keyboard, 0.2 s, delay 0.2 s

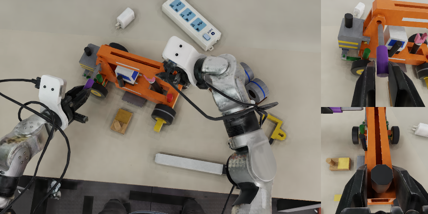R 6 772 344, -71 63 31, 39 -1 92, 26. L -170 803 312, 47 47 75, 88 -25 -40, 13. Camera 935, 0 95 32, 100 0 0

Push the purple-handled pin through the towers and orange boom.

R> x15 L> x13
